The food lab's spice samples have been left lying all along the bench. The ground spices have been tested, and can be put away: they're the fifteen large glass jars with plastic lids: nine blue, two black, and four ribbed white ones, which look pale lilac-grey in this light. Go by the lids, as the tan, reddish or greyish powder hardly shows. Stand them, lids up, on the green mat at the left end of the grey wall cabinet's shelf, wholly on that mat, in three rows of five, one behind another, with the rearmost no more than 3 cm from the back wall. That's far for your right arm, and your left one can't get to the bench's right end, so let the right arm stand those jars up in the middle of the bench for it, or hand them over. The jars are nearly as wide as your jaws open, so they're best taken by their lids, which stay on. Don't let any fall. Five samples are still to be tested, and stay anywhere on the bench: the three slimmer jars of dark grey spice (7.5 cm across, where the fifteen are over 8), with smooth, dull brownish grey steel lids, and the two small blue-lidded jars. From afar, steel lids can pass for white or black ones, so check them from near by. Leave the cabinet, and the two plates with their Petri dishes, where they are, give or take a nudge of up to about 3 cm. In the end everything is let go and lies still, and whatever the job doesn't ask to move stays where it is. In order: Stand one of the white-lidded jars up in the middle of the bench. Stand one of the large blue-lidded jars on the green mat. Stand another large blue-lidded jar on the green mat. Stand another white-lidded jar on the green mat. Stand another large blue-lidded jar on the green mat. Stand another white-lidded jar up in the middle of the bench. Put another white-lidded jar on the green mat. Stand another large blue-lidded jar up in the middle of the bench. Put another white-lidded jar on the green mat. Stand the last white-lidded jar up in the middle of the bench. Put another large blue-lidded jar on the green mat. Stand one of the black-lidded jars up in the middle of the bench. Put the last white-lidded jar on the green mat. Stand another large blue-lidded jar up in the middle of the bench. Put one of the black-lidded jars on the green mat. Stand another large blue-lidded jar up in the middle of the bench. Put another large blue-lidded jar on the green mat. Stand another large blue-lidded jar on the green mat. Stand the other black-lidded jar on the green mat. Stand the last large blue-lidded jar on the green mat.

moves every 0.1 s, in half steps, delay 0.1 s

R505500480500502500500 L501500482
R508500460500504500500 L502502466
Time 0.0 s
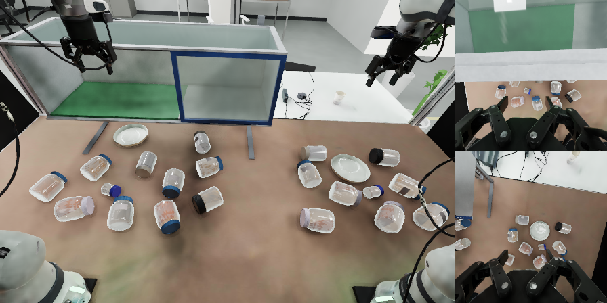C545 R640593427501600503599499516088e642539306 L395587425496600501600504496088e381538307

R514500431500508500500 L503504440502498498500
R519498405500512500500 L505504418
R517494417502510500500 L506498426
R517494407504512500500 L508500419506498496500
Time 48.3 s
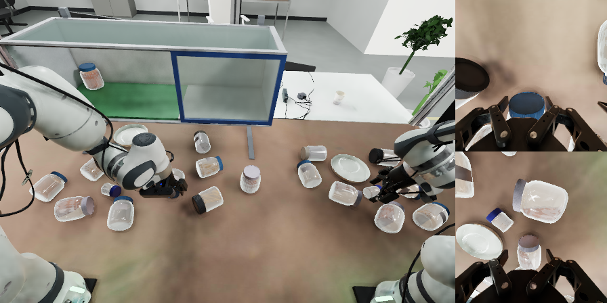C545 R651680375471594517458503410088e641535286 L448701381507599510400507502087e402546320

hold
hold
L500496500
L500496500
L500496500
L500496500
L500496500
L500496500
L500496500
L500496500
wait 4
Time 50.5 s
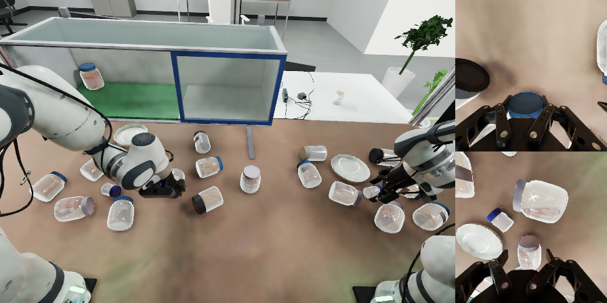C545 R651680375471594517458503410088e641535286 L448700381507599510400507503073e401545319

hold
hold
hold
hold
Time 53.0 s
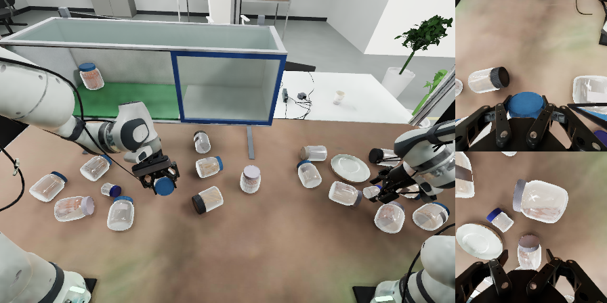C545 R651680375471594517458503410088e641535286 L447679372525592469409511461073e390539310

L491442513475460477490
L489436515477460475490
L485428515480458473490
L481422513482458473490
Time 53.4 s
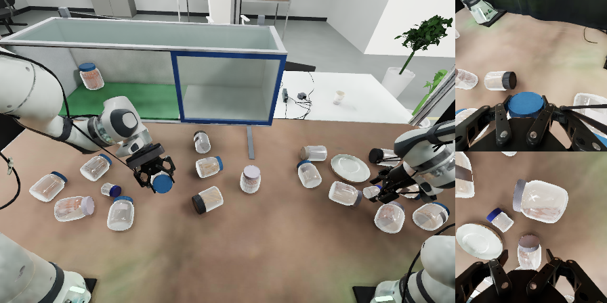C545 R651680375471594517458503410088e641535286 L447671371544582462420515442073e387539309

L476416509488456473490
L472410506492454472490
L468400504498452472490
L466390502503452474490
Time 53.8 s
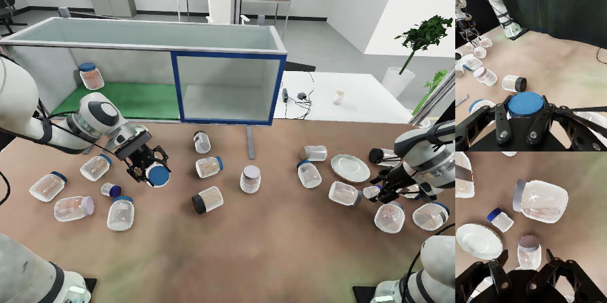C545 R651680375471594517458503410088e641535286 L446656372566569470440524424073e380537298

L462378506507450476490
L461368510511448475490
L461364524509446475490e453512340
L460362538507446474490e462518356
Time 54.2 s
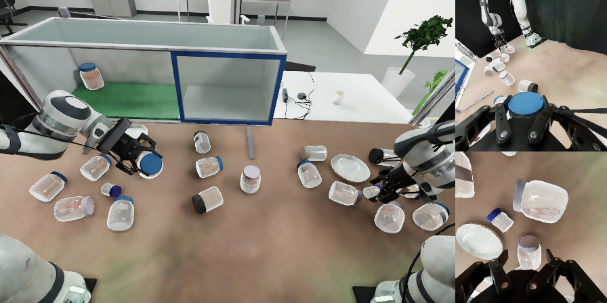C545 R651680375471594517458503410088e641535286 L443637374581558490463536414073e373536282

L459372564500448472490
L461380584494452468490
L464396606490458462490
L465408626486464459490
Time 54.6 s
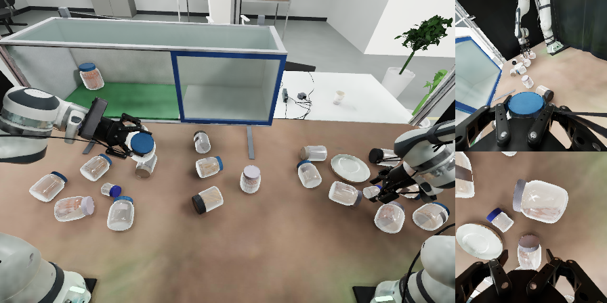C545 R651680375471594517458503410088e641535286 L439621382589545507487541410073e370537272

L469428632486472461490
L471448634484478465490
L477468635484482469490
L481482635486484471490
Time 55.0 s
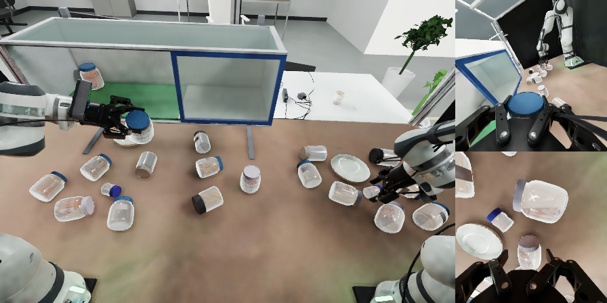C545 R651680375471594517458503410088e641535286 L436608396596524517507538408073e370537278

L483490635488486473490
L485492633488488473490
L488502607491490482490
L490506607491490484490
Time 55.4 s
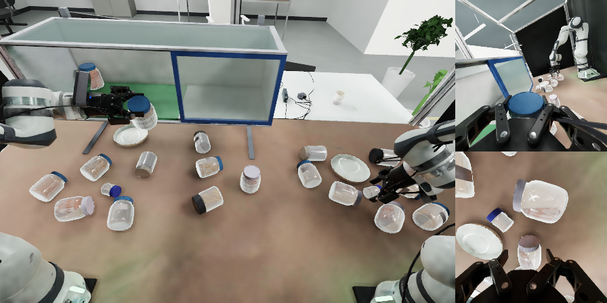C545 R651680375471594517458503410088e641535286 L435603411597508523519533408073e372536291

L492504609491486484490
L492500617491484482490
L493506599491488486490
L496512602489488489490
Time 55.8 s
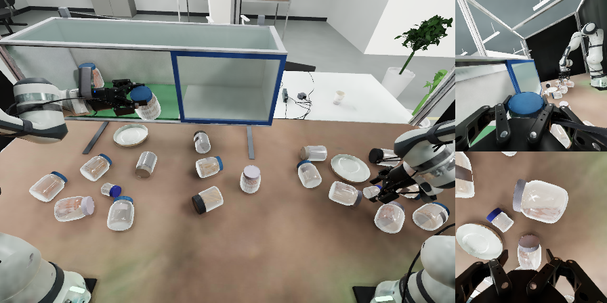C545 R651680375471594517458503410088e641535286 L434599423595498530529529409073e375536301

L496514608489484491490
L497514620487482489490
L498518600488486493490
L502526604486484497490
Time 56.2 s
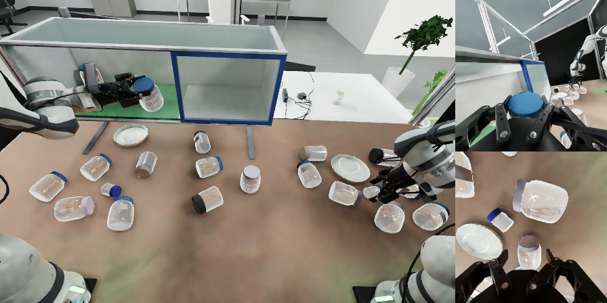C545 R651680375471594517458503410088e641535286 L434597435592491538539526412073e377538308

L502530610482482497490
L505530622480478497490
L508530604480482499490
L510536608478482503490
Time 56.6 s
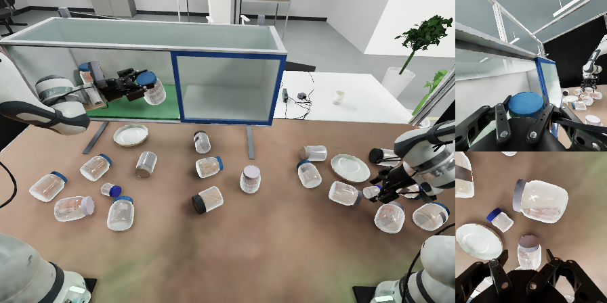C545 R651680375471594517458503410088e641535286 L434597447588488547548522415073e379540314

L510540612476478503490
L511540622474474505490
L512540604476480505490
L514542605474480505490
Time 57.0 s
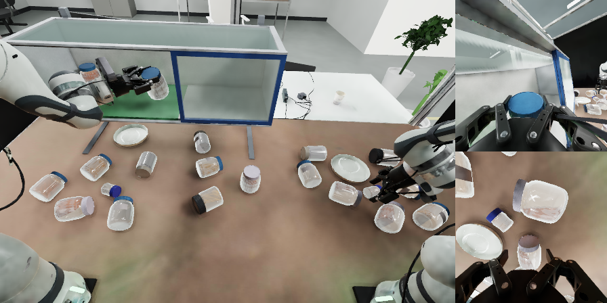C545 R651680375471594517458503410088e641535286 L435598459582491556557517420073e382542319

L510546612472478506490
L509550622470474506490
L510546604474480505490
L512546606476480505490
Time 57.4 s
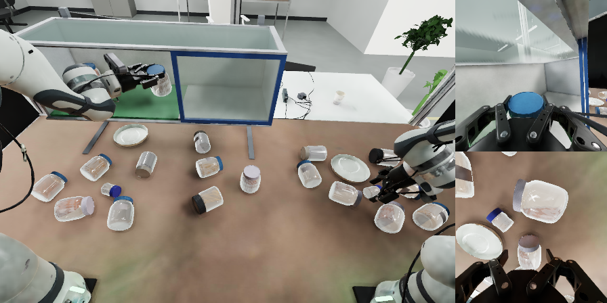C545 R651680375471594517458503410088e641535286 L436600471576497565565511425073e385544324

L510548612476480505490
L507550622474476505490
L508546606478480503490
L508548606480482503490
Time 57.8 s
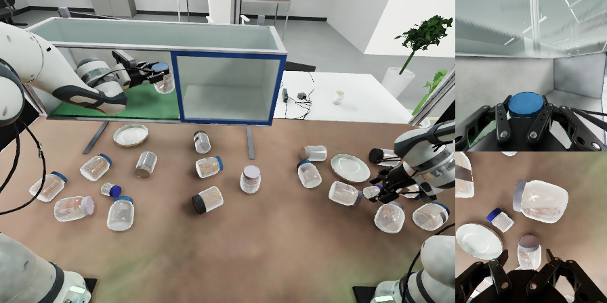C545 R651680375471594517458503410088e641535286 L438602483570503571571506430073e389548330

L508548602480484503490
L504548600482484503490
L503546592484486503490
L502542576486488503490
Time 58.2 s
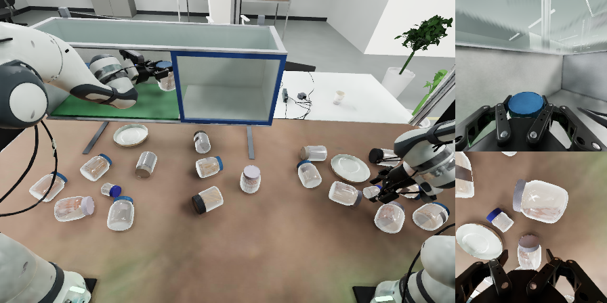C545 R651680375471594517458503410088e641535286 L439605494566507575575503433073e392554337

L500540566486490503490
L499538558488490503490
L499536552488492505490
L499536548490492505490
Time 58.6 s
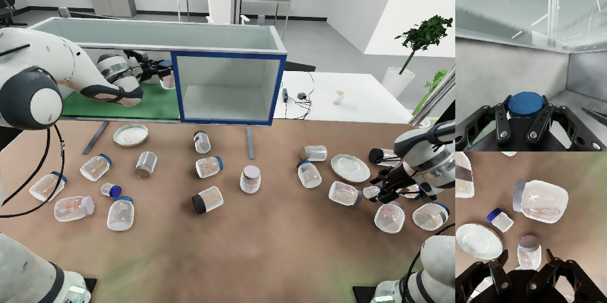C545 R651680375471594517458503410088e641535286 L439606499565508576576501435073e394557341

L497536546490492505490
L496536544490494505490
L496538544490494505490
L494536540490494505490
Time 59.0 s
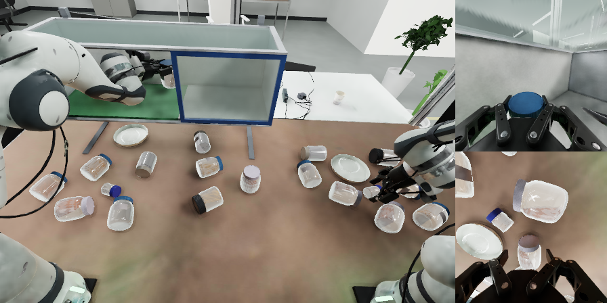C545 R651680375471594517458503410088e641535286 L440607502564508576576501435073e395559343

L492536536490494505490
L492534531490494505490
L489534527490494505490
L489532525490494505490
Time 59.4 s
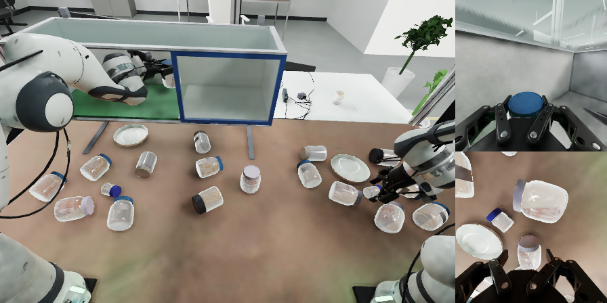C545 R651680375471594517458503410088e641535286 L440607503564508576577501436073e395561345

L489532523490494505490
L493528520492496504490
L499520514494500504490
L502512508
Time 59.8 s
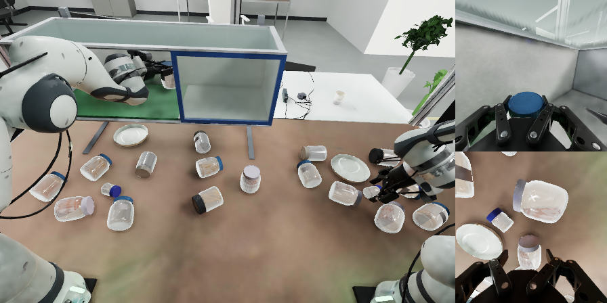C545 R651680375471594517458503410088e641535286 L439611506562512578578499438073e396563346

L502504502
L502498498
L502496494
L500496494
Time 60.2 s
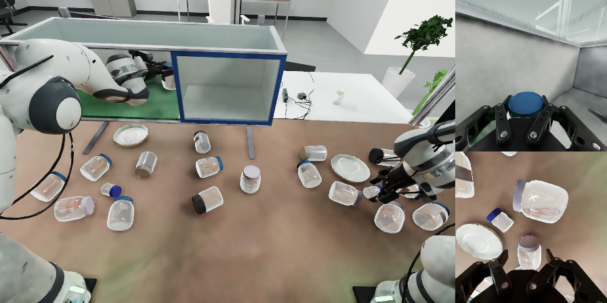C545 R651680375471594517458503410088e641535286 L439612507562513577578500437073e397564347

L500498494
L498498494
L498498494
L498498494
L498498494
L500498494
L500498494
L500498494
L500498494
L500500494
L500502494
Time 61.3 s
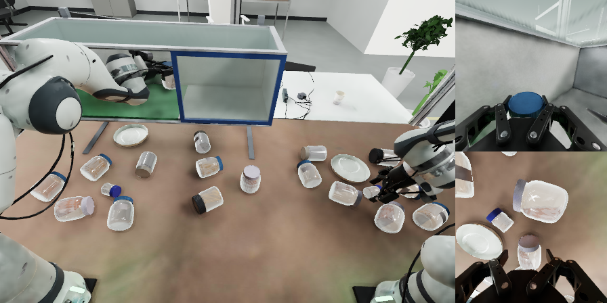C545 R651680375471594517458503410088e641535286 L439611507562513577578500437073e397564347

L500502496
hold
hold
hold
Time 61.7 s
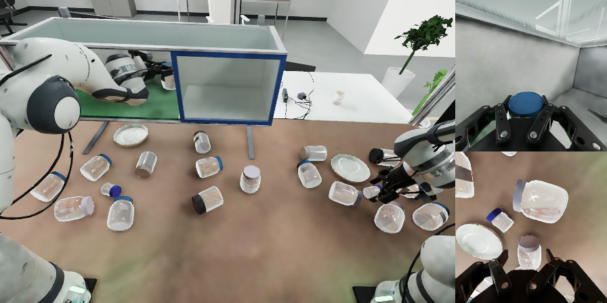C545 R651680375471594517458503410088e641535286 L439611506562513577578499438073e396564347

hold
L503502512
L503504522502500500490
L502512528
L502520532
L502520532
L502524532
L502524532
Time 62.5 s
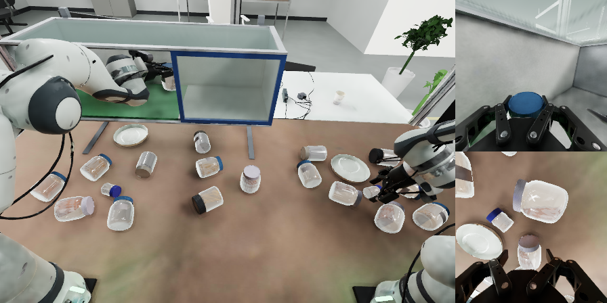C545 R651680375471594517458503410088e641535286 L439614506562514577578499437073e397564347

L500524530
L500518530506500498490
L500516528506500496490
L500516528508500496490
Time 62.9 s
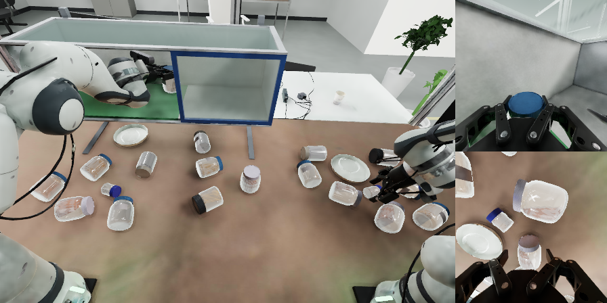C545 R651680375471594517458503410088e641535286 L439617507562515577578499437073e397565348

L498512528508498496490
L498506528508498496490
L496504528508498496490
L496504528508498496490
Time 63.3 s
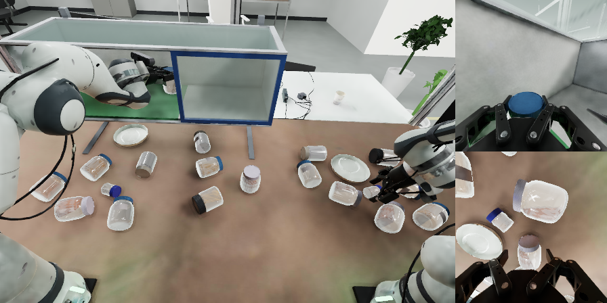C545 R651680375471594517458503410088e641535286 L440618507562515577578499437073e397566349

L496504528508498496490
L496504528508498496490
L497504526508498498490
L497504520
L499504514
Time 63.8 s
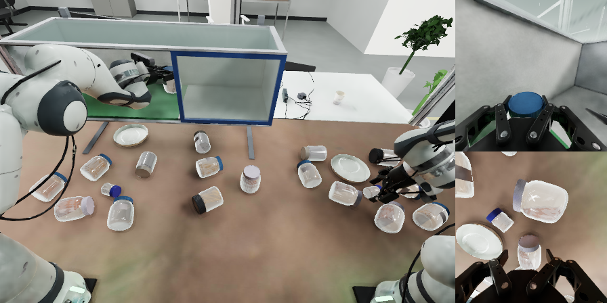C545 R651680375471594517458503410088e641535286 L439618509562512578578499438073e397568350

L500504506
hold
L500504496
L500504496
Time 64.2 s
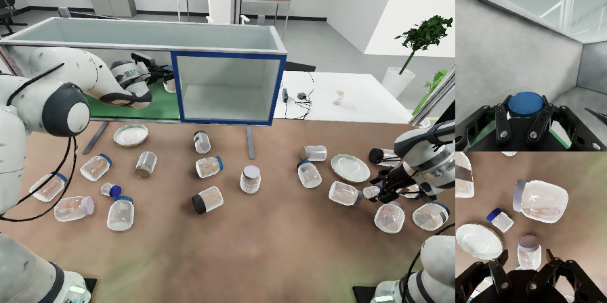C545 R651680375471594517458503410088e641535286 L439618511562511578578500438073e397570352

L500504496
L500504496
L500504496
L500504496
L500504496
L500504496
L500504496
L500504496
L500504496
L500504496
L500504496498500500515
L500504496498500500515
L500504496498500500515
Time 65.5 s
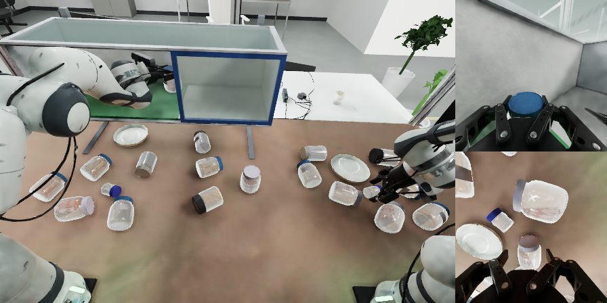C545 R651680375471594517458503410088e641535286 L439618511562511578578500438081e397570352

L500500496498500500506
L500492498
L498488500
L500488500
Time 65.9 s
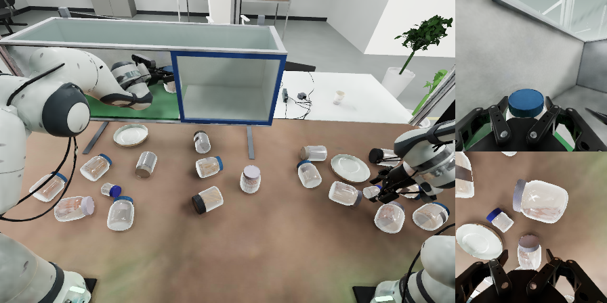C545 R651680375471594517458503410088e641535286 L439620510562512578578499438088e397569351

L500488500
L500492500
L500496498
hold
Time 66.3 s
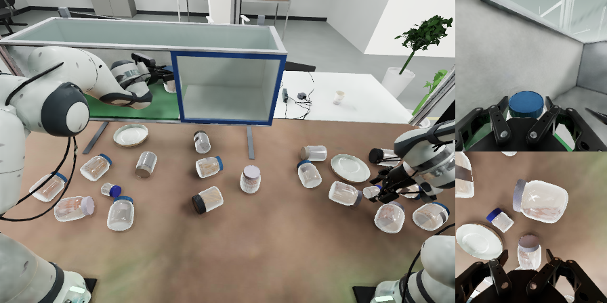C545 R651680375471594517458503410088e641535286 L439618510562511578578500438088e397569351

L493502490
L487502483
L472500463
L461496448
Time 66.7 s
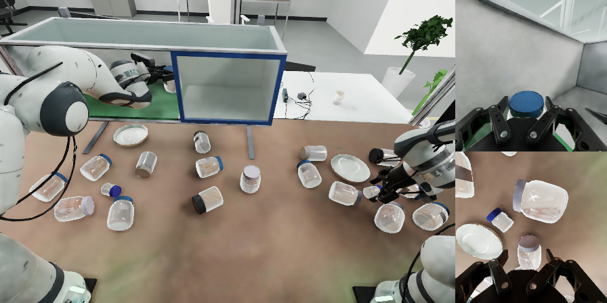C545 R651680375471594517458503410088e641535286 L438618509561512578579499438088e396567350

L448490429
L443486415
L454486426504504500500
L457490418498504500500
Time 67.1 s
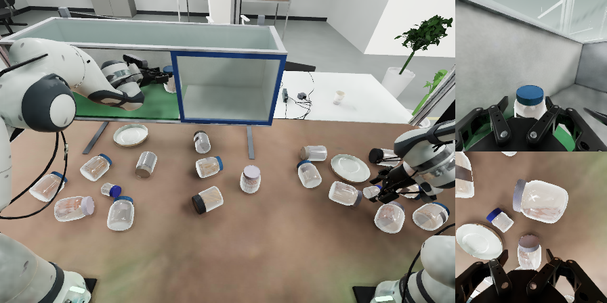C545 R651680375471594517458503410088e641535286 L430618501560514579580498439088e394560344

L461496414492504502500
L474500427494504502500
L476506421486502503500
L477514413478500505500
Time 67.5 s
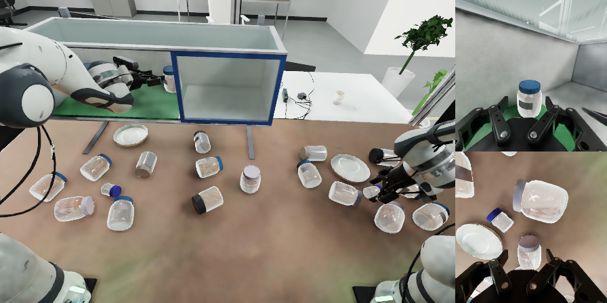C545 R651680375471594517458503410088e641535286 L425618492560517578580496440088e390553337

L479518415474500505500
L483518409472498506500
L487520403470496506500
L488524396468494506500
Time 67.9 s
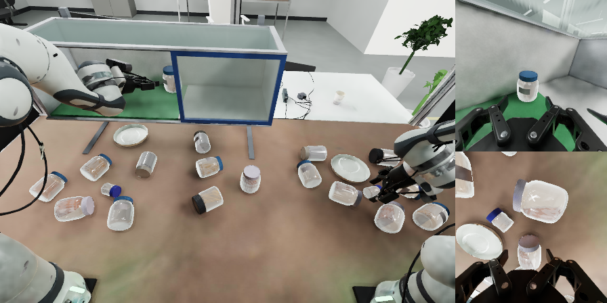C545 R651680375471594517458503410088e641535286 L420622481557530577582491443088e388547329

L490526392466494506500
L490526392466496504500
L488524394466496504500
L494514422478498501500
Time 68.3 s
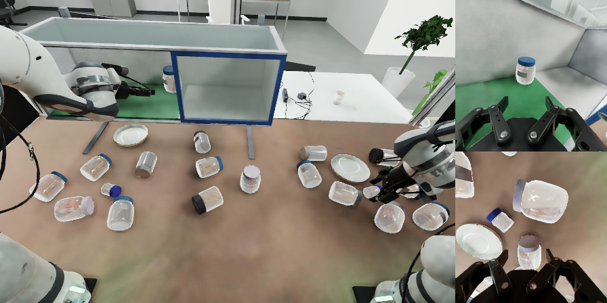C545 R651680375471594517458503410088e641535286 L417627466553545572584483449088e386542320

L494516422478496503500
L493522418476496503500
L493528408470496504500
L498516428478498503500
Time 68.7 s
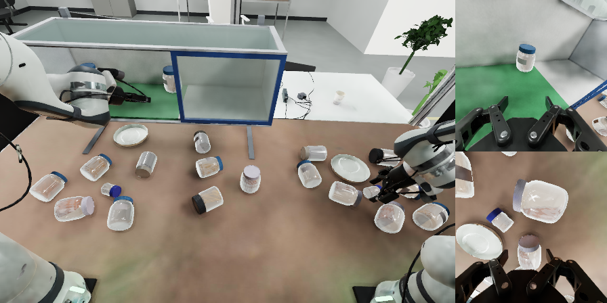C545 R651680375471594517458503410088e641535286 L414632454549557566586478455088e383539312

L496516426478496503500
L494520420476496503500
L491528410472494504500
L496520430480496503500
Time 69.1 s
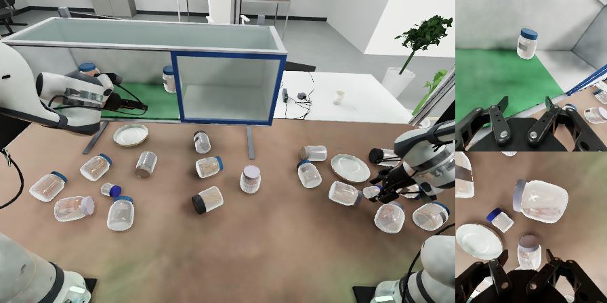C545 R651680375471594517458503410088e641535286 L412636445546565560588474460088e381538307

L496520428482494503500
L496524424480494503500
L493532414474492505500
L491538410472492506500
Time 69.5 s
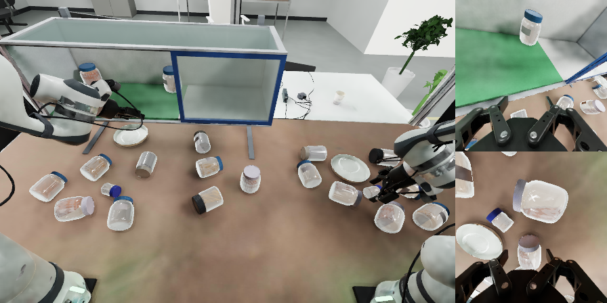C545 R651680375471594517458503410088e641535286 L410642434543573554590472467088e379536301

L489538408474490505500
L485540411474490505500
L486526435482492505500
L486526435482492505500
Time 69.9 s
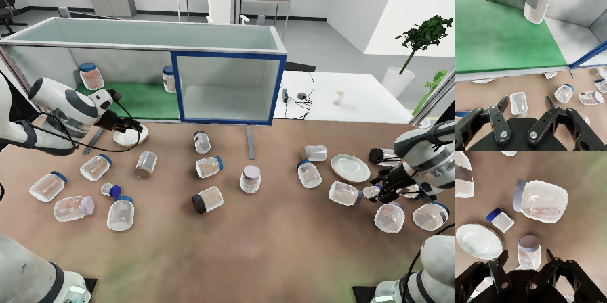C545 R651680375471594517458503410088e641535286 L409649422538581545592470476088e378536296

L486530433480492507500
L484538423476490507500
L487526439482492505500
L486528435480492507500
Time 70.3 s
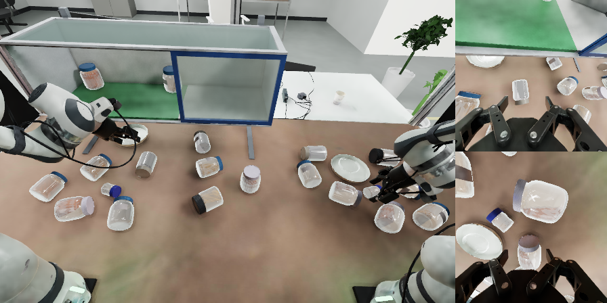C545 R651680375471594517458503410088e641535286 L407656412532587538595471484088e377535293

L488530429476492507500
L488536419472490510500
L488524437478492505500
L486524435476490507500
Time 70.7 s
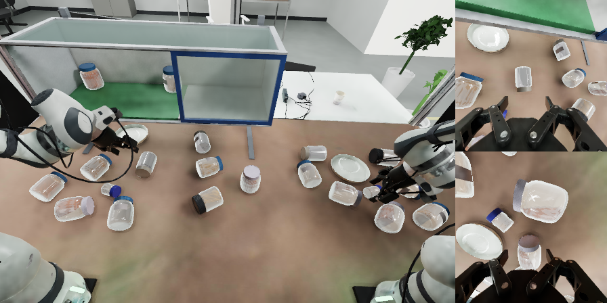C545 R651680375471594517458503410088e641535286 L405662402527592529596474492088e378535290

L484528429474490509500
L484532421471488512500
L481536415469488512500
L479536413467486512500
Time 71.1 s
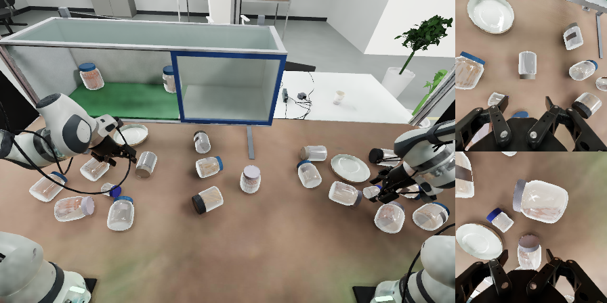C545 R651680375471594517458503410088e641535286 L404669392521596518598478501088e379535288

L480532419469488512500
L480528427473488512500
L482522437475488511500
L483518445479490511500
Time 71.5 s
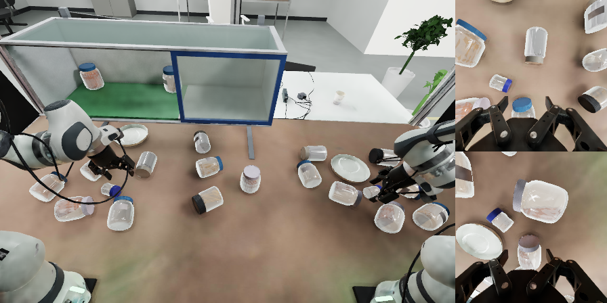C545 R651680375471594517458503410088e641535286 L402675381516599504598484510088e381535287

L485514453480492509500
L486508465484494507500
L486506471486494507500
L487504477488496507500
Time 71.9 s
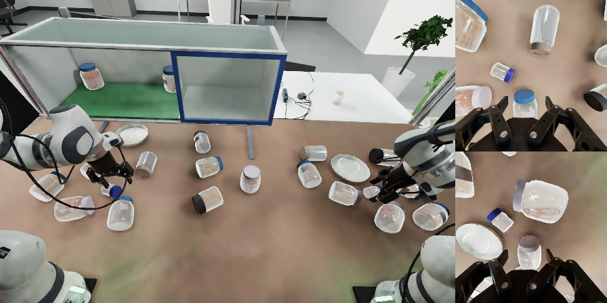C545 R651680375471594517458503410088e641535286 L401678374513599497598488516088e381535287

L489504479488496507500
L489504481488496507500
L489504481488496507500
L489506483488496505500
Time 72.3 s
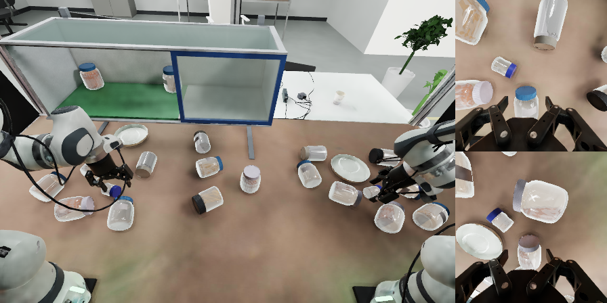C545 R651680375471594517458503410088e641535286 L401679371512599493598490518088e382535287

L489504487490498505500
L492502492492500504500
L492500496494500504500
L494500498496500504500
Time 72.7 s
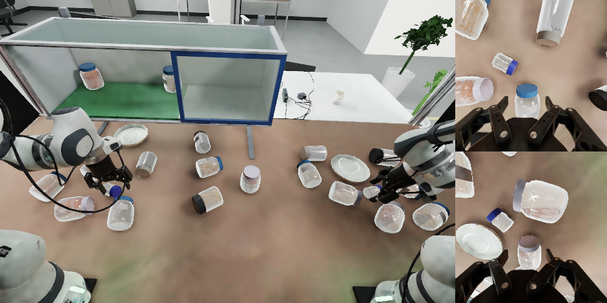C545 R651680375471594517458503410088e641535286 L400679370511599491598490519088e382535287

L492500498
L492500500
L494500500
L496498502
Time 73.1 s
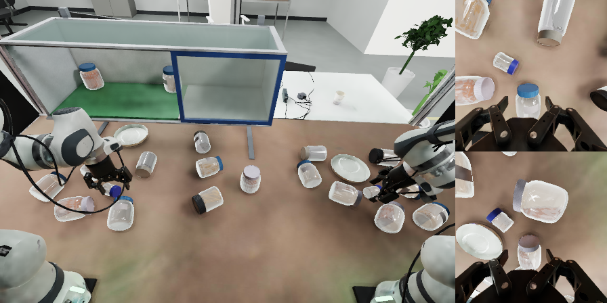C545 R651680375471594517458503410088e641535286 L399680369510599491598492519088e382535287

L500498504
L502496506
L504496506
L502498506
